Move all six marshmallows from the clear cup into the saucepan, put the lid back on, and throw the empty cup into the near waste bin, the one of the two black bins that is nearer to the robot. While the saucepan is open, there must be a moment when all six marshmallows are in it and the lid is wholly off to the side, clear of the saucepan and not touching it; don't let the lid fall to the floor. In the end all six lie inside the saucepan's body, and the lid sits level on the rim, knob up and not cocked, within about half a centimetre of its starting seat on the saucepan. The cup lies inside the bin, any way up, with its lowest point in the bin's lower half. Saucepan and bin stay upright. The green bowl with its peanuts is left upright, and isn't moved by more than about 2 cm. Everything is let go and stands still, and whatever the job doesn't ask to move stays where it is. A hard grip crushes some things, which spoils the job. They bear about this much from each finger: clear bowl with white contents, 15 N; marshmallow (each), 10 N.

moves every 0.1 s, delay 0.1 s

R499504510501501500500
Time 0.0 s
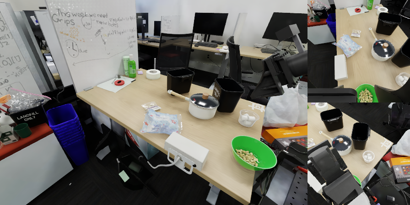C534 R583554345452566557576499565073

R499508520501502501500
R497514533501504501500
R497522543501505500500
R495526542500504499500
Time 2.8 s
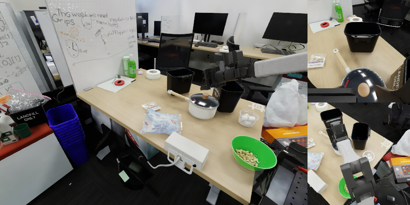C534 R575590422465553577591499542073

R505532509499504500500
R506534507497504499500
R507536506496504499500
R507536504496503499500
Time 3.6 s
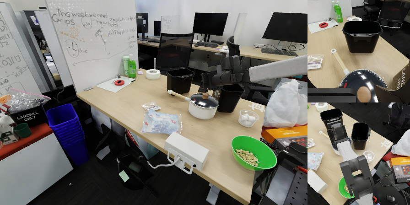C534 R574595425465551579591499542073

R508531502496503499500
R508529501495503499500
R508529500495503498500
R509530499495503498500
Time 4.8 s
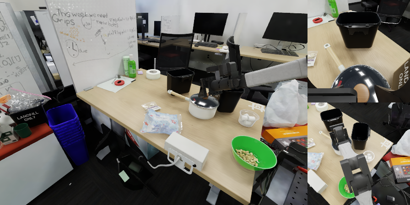C534 R576603426468554578592499538073

R499499498
R499499498
R499499498
R499499498
R499499498
R499498498
R499497499
R500497500
R500496500
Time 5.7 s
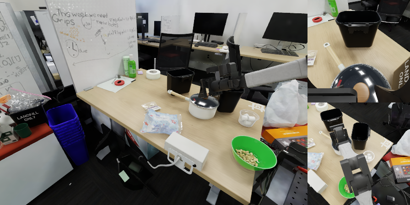C534 R576604425468554578592499538073

R500496500
R499497500
R500496500
R501496501
R503497502
R502496501500499500460
R502496501500499500460
R502497501500499500460
R501497501500499500462
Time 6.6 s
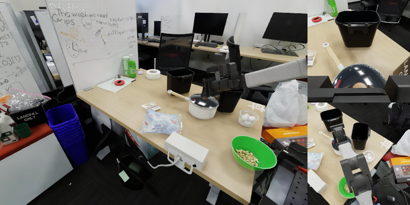C534 R577604425469554578593499538036

R500497500500499500467
R501497501500499500468
R501497501500499500468
R500491502
R499485504
R498471505
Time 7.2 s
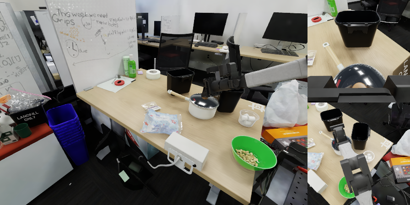C534 R577604425469555578593499538033

R498457506
R495438504503499502490
R492421502505500502490
R492426503507499503490
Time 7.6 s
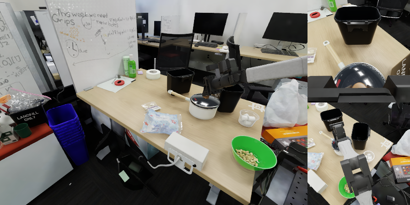C534 R578601424471561573592499538033

R489418494510498504490
R488417483510497505490
R488435470509496504490
R486457460508494504490
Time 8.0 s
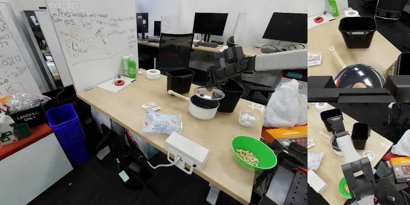C534 R579586420470560574592499538033

R484478456507492503490
R482487473507493504490
R481488478509493505490
R480481479511493506490
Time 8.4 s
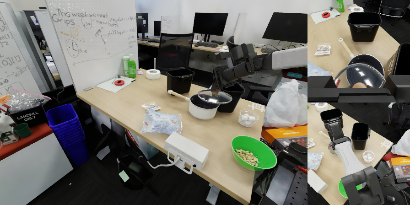C534 R579585405468564570591499543033

R480476471513492507490
R478467482514493507490
R475466484515493508490
R475469483515493508490
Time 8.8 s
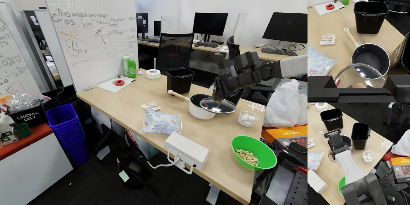C534 R579589392466566567589499546033

R477478473513492508490
R479479480511493507490
R478488485511494507490
R478494489512495507490
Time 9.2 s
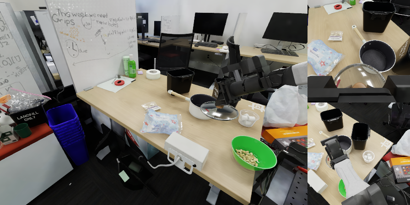C534 R577590382461564566586499551033

R480503485512495507490
R481496491511496507490
R482499502512497507490
R481500512513499509490
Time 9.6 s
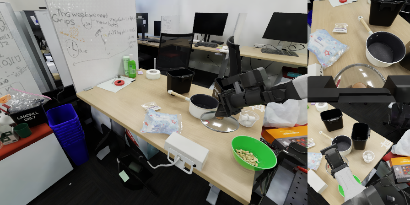C534 R576599373459565563583499555033

R481510514514499509490
R483511512511499507490
R484523510508499505490
R485528510507499505490
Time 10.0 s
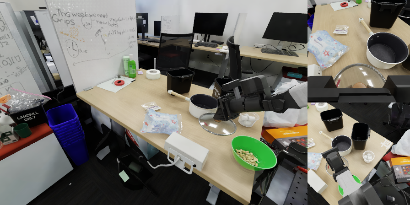C534 R575604373456561567583499555033

R484529511508499505490
R485525510508499505490
R486518511508499505490
R485510513509499506490
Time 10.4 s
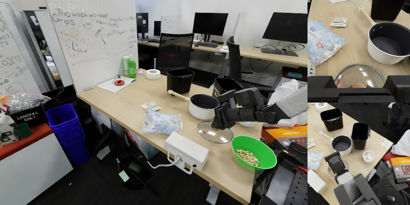C534 R575616373457562566583499555033

R484506514510499506490
R486506512509499506490
R488506510508499505490
R489506509507499504490
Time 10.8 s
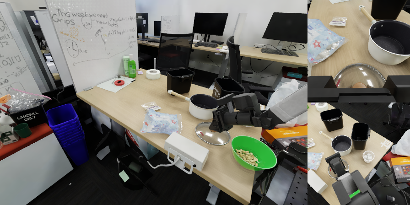C534 R574620375456559567583499555033

R489505509507500504490
R490505509506500504490
R490505508506499504490
R490503508506499504490
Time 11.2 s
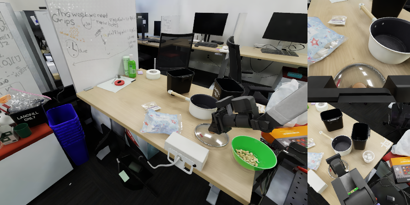C534 R574623375456559568583499555033

R491501508506499504490
R491501506505500503490
R492500505505499503490
R492500505505499503490
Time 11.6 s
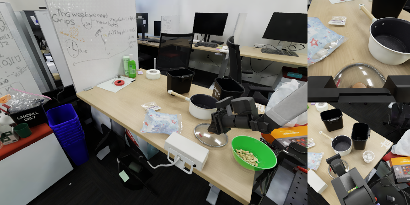C534 R574623375455558568583499555033

R492500505505499503490
R493500505504500502490
R494499503503500502490
R495499501
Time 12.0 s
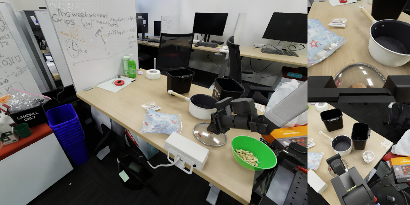C534 R573624377454555570583499555033

R496499501
R497499500
hold
hold
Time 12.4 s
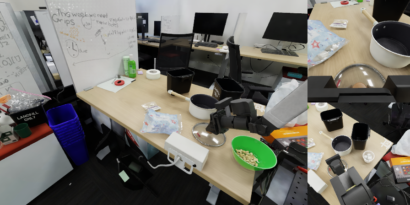C534 R572624377453554570583499556033

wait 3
R500499501500500500528
R500499501500500500528
R500499501500500500527
R501501499499500499507
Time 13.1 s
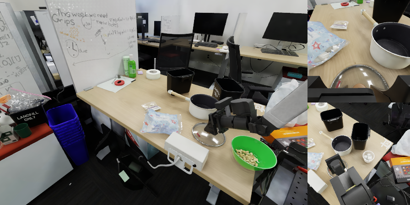C534 R571623377453553571583499556057

R502503498
R502503498
R502503498
R502503498
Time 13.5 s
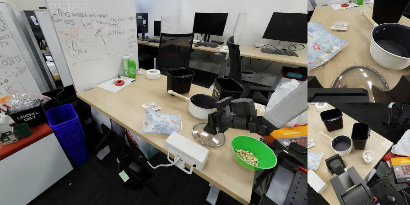C534 R571623377453552571583499556059

R502503498
R502502499
R502502499
R502487500
R503472501
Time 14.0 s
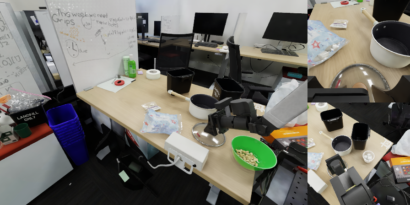C534 R572624376453554570583499556059

R509452503501501501500
R514433506503502503500
R526444507502504505460
R541467506499507505460
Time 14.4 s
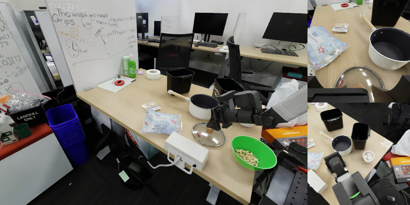C534 R573612376454553571583499555053

R551493501495508505473
R540510492492505503494
R536511488492504504510
R533502491495504507500
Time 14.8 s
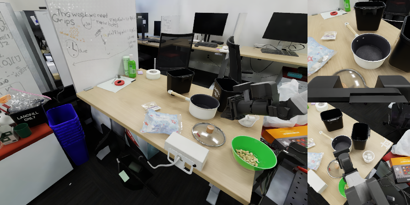C534 R588606380460553575589502546020

R539496494497505509500
R532493497499504508500
R531492500499504508500
R530493499500504509500
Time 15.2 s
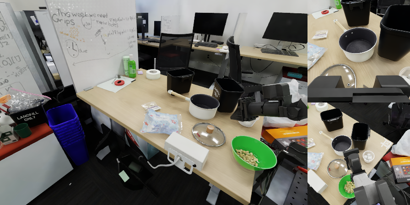C534 R600608380464555575592508538018

R536493499499504510500
R531494498500504508500
R530493501500504508500
R529493500500503509500
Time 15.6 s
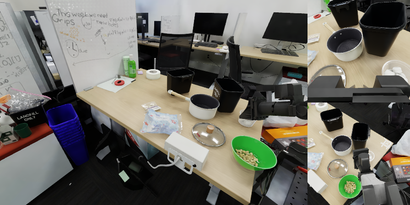C534 R612608381467555577594514530018

R535494500500504509500
R529495499500504508500
R529497500500504508500
R529498500499503508500
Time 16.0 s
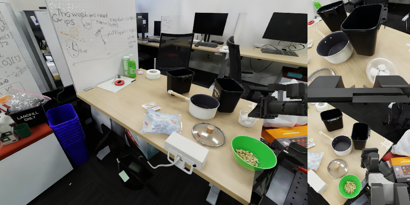C534 R623608383471554579596519522018

R534500502499504509500
R529500502499503507500
R527502504498503507500
R524504505498502508500
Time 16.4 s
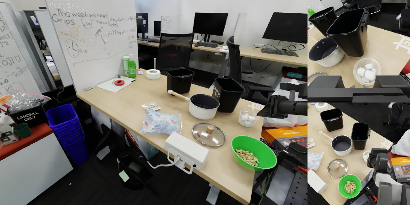C534 R635607384474553581596524515018

R525506505497502508500
R526507503497503507500
R517506501497502506500
R511504500498500506500
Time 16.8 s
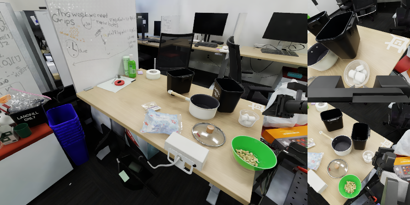C534 R643607386476553581595528510018

R509505500498500506500
R511505500498501505500
R511505500498501505500
R509504500498500505500
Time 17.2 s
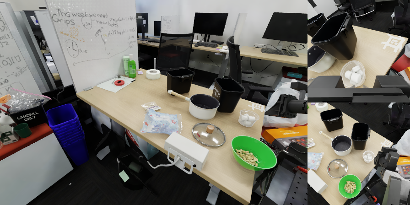C534 R647608387476553581595530508018

R508504501499500505500
R508505500499500505500
R507505499499500504500
R505504499499500504500
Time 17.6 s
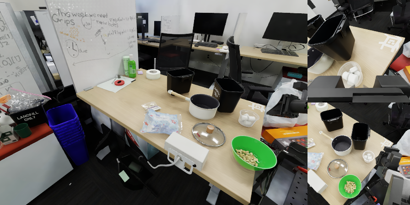C534 R650608387476553581595532506018

R502503499499500503500
R501503500499499503500
R500503499499499503500
R501503500499499503500
